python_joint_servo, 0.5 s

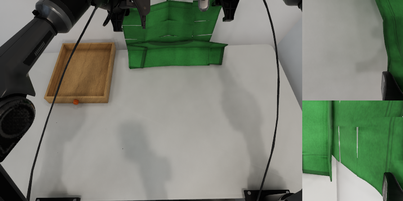R joints 15 114 -118 -2 60 -78, 519 -179 290, 62 10 -78, 78 -2 62, 12. L joints -26 115 -113 9 46 69, 525 77 280, 69 -18 -70, -70 5 -71, 12. Camera 17 6 621, 49 2 -87, -3 -100 -4
right.servo_j([0.269, 1.996, -2.059, -0.032, 1.042, -1.364])
right.gripper.move(0.012)
left.servo_j([-0.452, 2.003, -1.968, 0.164, 0.803, 1.198])
left.gripper.move(0.012)

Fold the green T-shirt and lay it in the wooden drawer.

right.servo_j([0.283, 1.975, -2.322, -0.116, 1.050, -1.335])
right.gripper.move(0.000)
left.servo_j([-0.453, 2.002, -2.204, 0.242, 0.720, 1.244])
left.gripper.move(0.000)
